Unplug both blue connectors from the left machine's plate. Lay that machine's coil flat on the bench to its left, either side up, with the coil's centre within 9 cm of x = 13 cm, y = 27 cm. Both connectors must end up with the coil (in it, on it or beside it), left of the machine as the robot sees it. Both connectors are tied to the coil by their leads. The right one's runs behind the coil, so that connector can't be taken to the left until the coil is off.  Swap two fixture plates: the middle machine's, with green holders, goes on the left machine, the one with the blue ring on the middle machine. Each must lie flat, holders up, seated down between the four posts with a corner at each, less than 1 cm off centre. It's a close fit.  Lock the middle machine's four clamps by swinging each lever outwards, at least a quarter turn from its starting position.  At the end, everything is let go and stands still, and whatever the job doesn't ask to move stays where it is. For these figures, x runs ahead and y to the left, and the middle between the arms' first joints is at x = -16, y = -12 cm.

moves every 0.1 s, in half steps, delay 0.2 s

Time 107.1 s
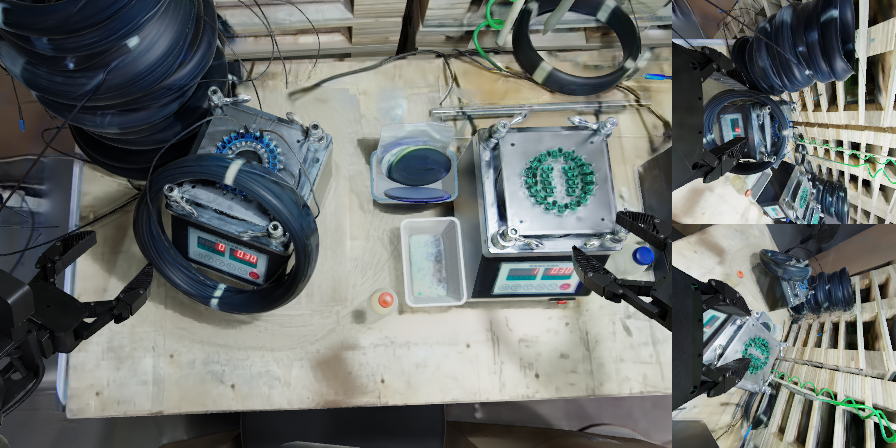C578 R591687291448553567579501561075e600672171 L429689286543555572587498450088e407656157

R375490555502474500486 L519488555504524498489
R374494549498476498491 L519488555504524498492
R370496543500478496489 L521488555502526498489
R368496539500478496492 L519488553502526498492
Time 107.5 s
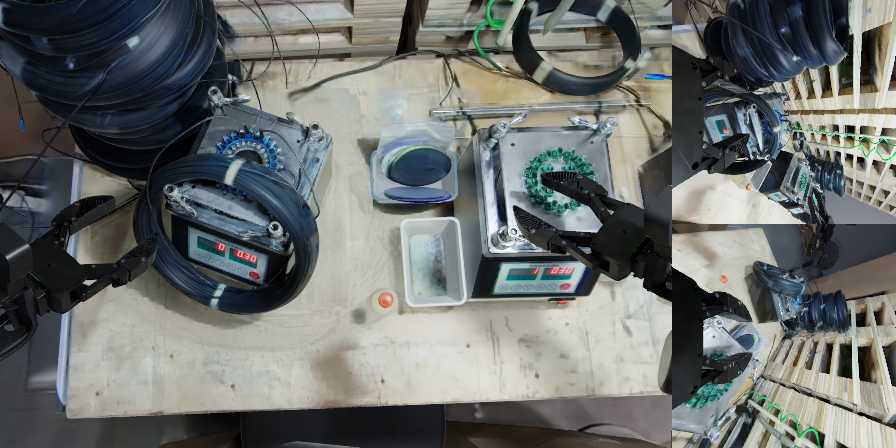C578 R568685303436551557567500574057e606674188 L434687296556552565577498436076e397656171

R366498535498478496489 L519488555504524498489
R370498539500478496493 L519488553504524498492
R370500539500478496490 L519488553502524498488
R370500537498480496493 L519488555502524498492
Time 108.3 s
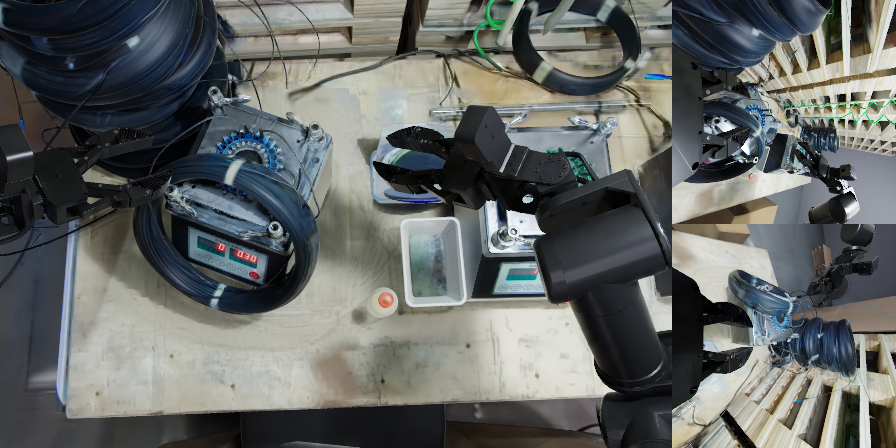C578 R517686318426556536544500590035e599675228 L442682317577548542549499413052e385649204

R386502532498482496492 L507492526502510498500
R403510529500486498495 L503496512
R425522524500492498500
R437532517
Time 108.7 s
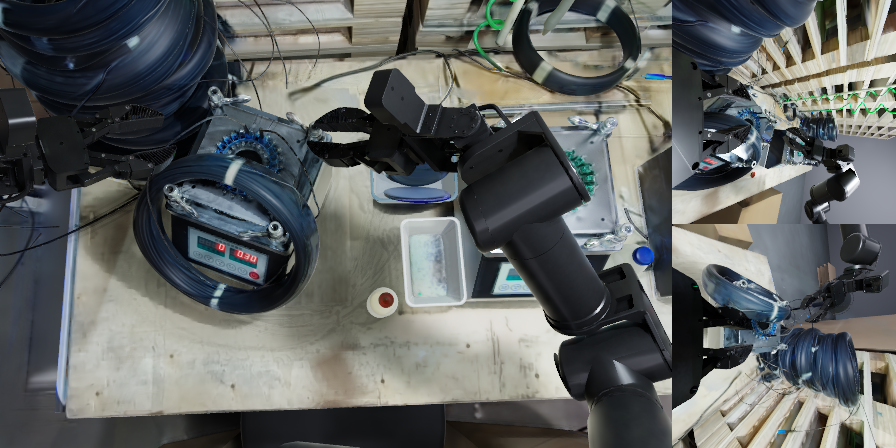C578 R494687325423558526532500595026e586672245 L444681323581547535540500408045e387650215

R453532515
R462528510
R480514507
R492504502e504494506
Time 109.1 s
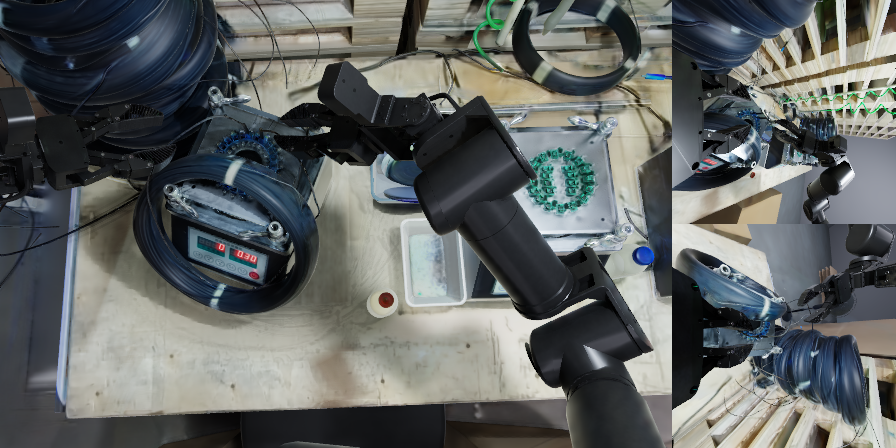C578 R482692328423559524529500596024e578671249 L444681323581547535540500408045e387650215

Re508494506
hold
hold
hold
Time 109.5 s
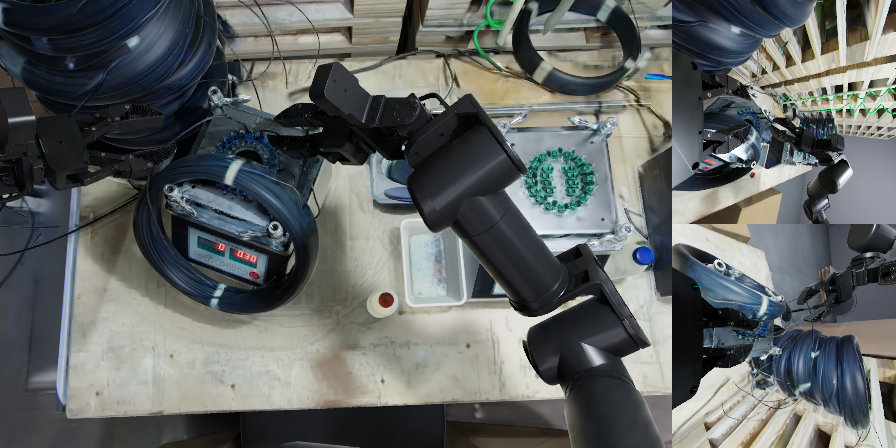C578 R480693329423559524529500596024e577671250 L444681323581547535540500408045e387651215

hold
hold
R490506503
R482512505
R474516505
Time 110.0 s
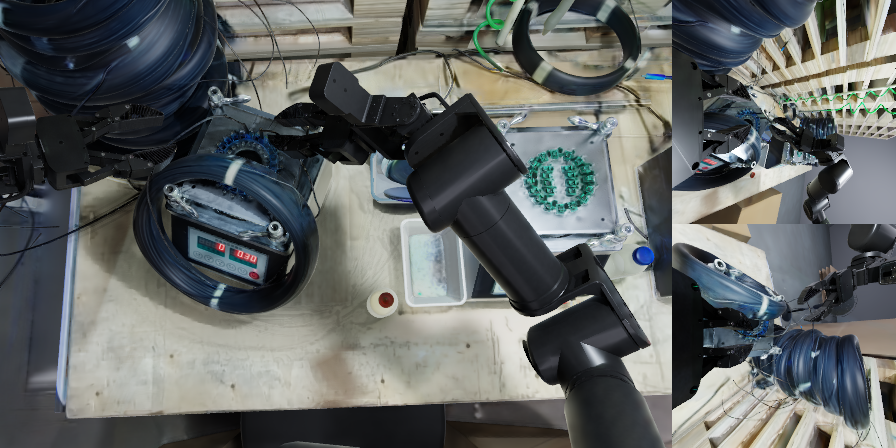C578 R480694329423559524529500596024e577671250 L444681323581547535540500408045e387651215

R474516507
R474516505
R476516505e499490512
R482512503e507488512
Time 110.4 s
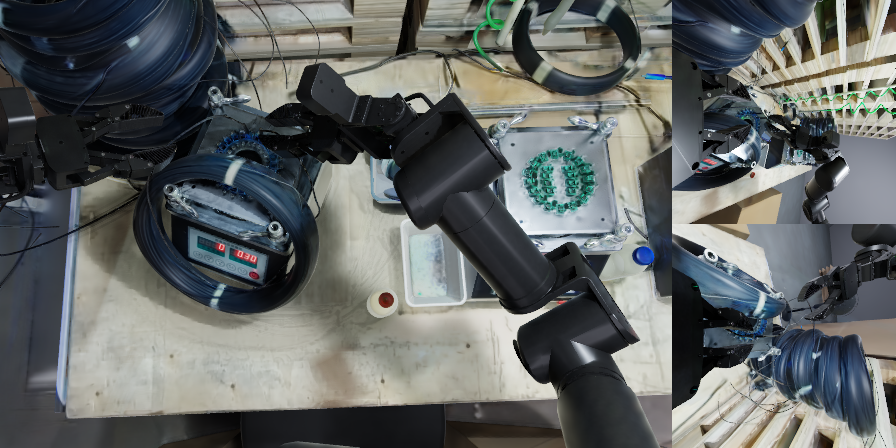C578 R476697330423559524529500596024e574670251 L444681323581547535540500408045e387651215

R494508504
R498504502500500500488
R498502500500500500488
R498500500500500500479
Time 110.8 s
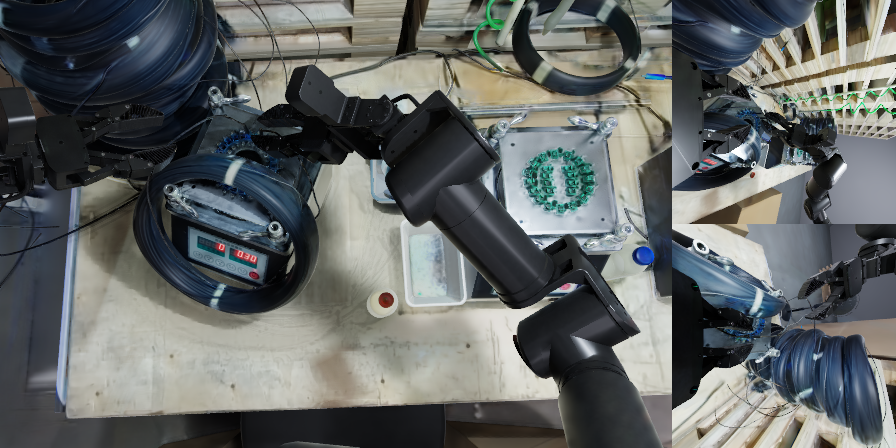C578 R473699331423559524529500596023e574669253 L444681323581547535540500408045e387651215

R498498500500500500484e513490509
R498498500500502500491e517488511
R500496502502500500495
R500484502502500500495
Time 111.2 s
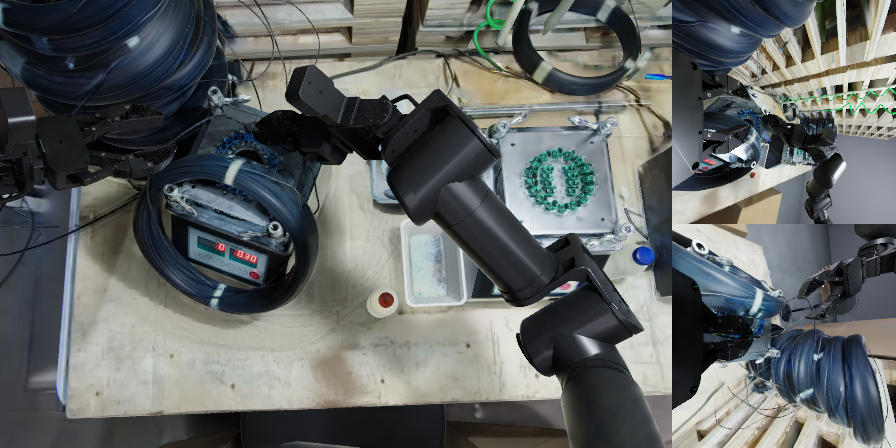C578 R473699331423559524529501596006e575668253 L444681323581547535540500408045e387651215

R500472502500500500495
R500460502
R500458502
R502460494
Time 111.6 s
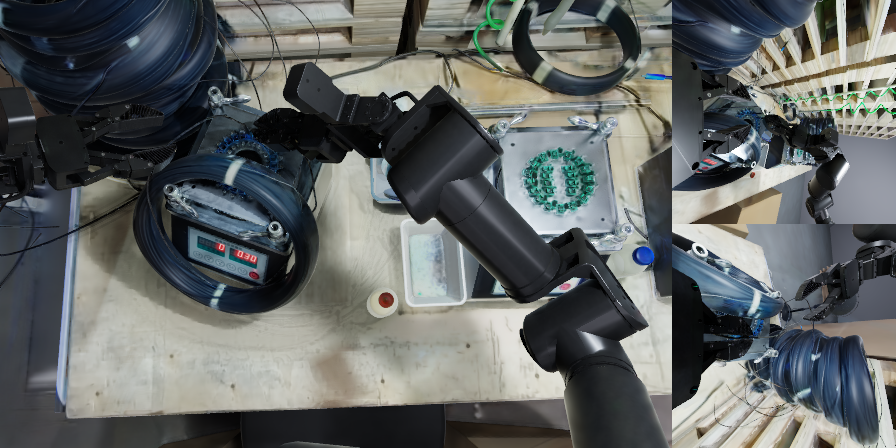C578 R473696331423559524529500596006e575667255 L444681323581547535540500408045e387651215

R508460492e525480513
R537476480500500504495e552492495 L510506507498500506500
R565494472 L519510515495500512500
R584510457500502502495 L533514522493500518500
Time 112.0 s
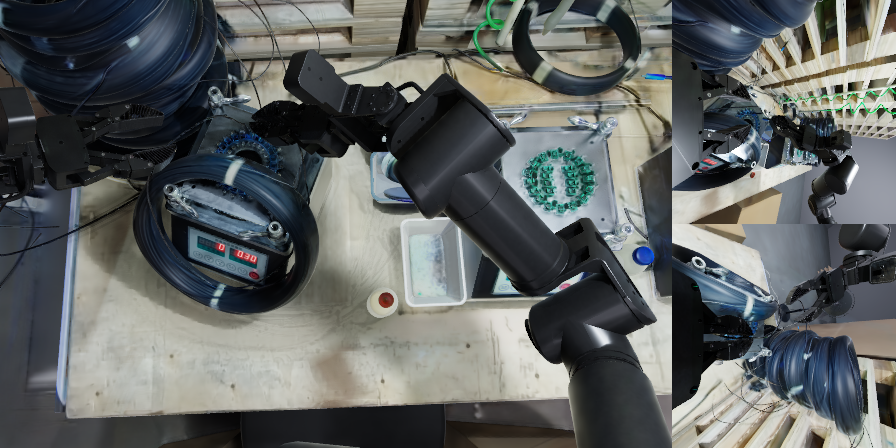C578 R474688330422558524529500596006e578665256 L444681324581547535540500408045e387651216

R587512445500500504495 L542518530493500520500
R584518433500500506495 L547520525497502512500
R578522426498500506495 L543522522
R561528415498500508495 L537528518
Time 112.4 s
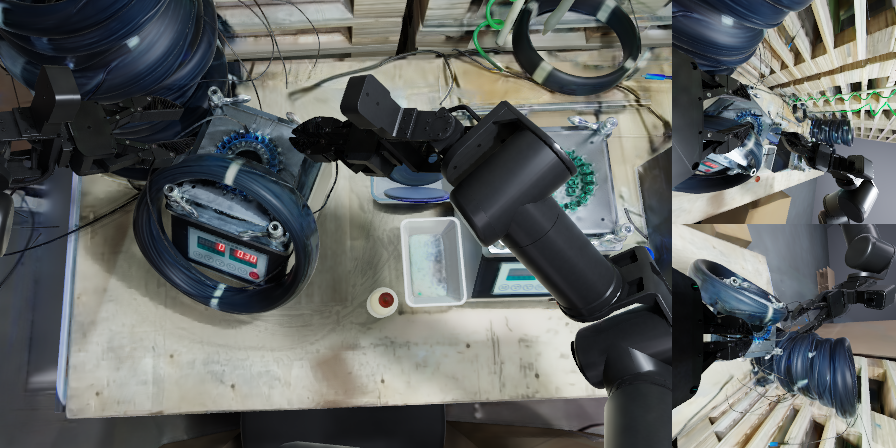C578 R490689322421556525530498595006e593667246 L451685328575558533540500408045e390651223

R549530411501500510495 L535530518
R532528424498500508495 L531526514
R523524445e529506438 L525522513
R508510469e510504469 L510512507
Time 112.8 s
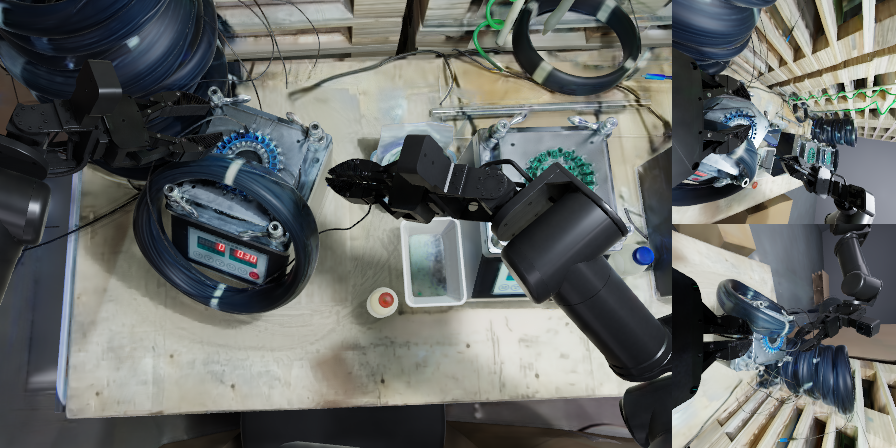C578 R502693308418551526530498595006e606670229 L459690332575558532540500408045e394655228

R499504484 L502506504
R496500492 L496502502
R498500494
R496500494
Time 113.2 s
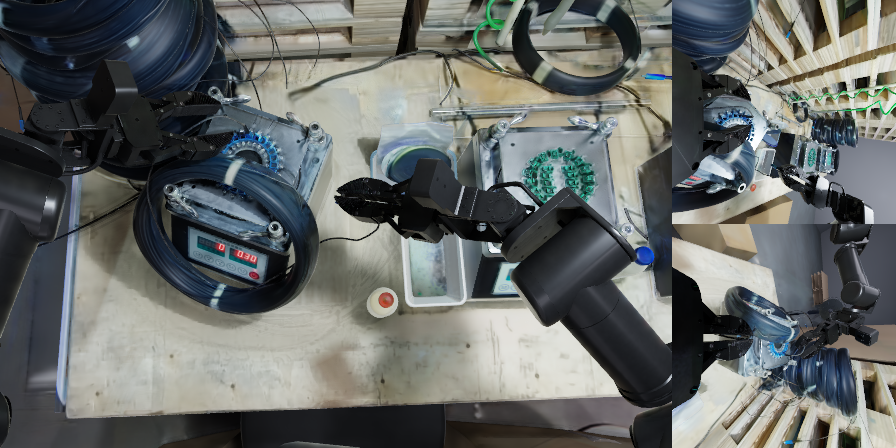C578 R504695303418551527530499595006e609671223 L461692333575558532540500408045e396656229

R496500494
R498500496
hold
hold
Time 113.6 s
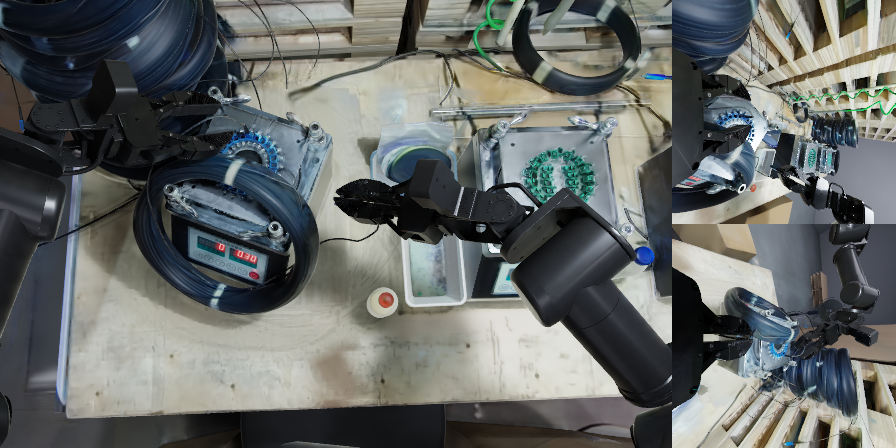C578 R504695303418550526530500595006e609671223 L461692333575558532540500408045e396656229

hold
hold
L508506504
L517514509
L527518511
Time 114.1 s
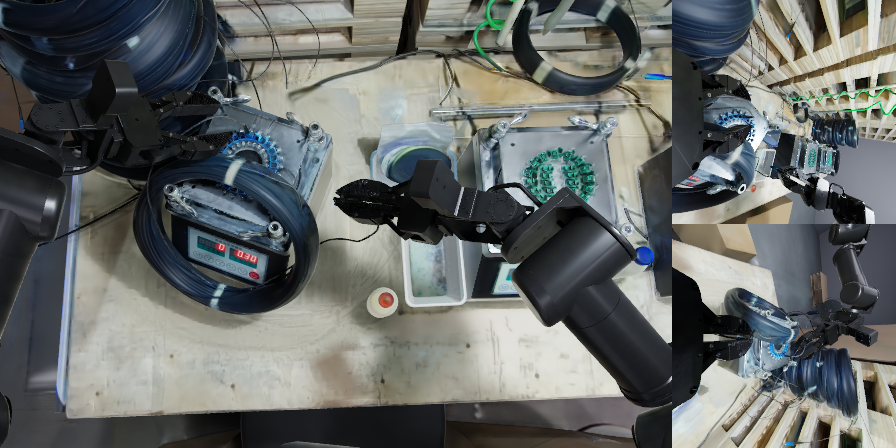C578 R504695303418550526530500595006e609671223 L461692333574558533540500408045e396657229

L529520510
L527516509
L525516509
L520510499500500500482
